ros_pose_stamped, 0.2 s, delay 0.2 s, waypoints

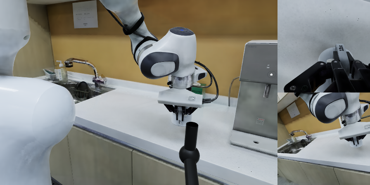R 528 -119 102, 36 9 -93, -24 97 0, 13. Camera -111 -353 410, 79 53 -30, 56 -83 0
pose: {position: {x: 0.5279, y: -0.1194, z: 0.1017}, orientation: {x: -0.120, y: 0.975, z: 0.022, w: 0.186}}
gripper: {position: 0.0135}

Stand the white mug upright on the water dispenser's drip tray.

pose: {position: {x: 0.5265, y: -0.1184, z: 0.1067}, orientation: {x: -0.122, y: 0.975, z: 0.025, w: 0.186}}
gripper: {position: 0.0000}
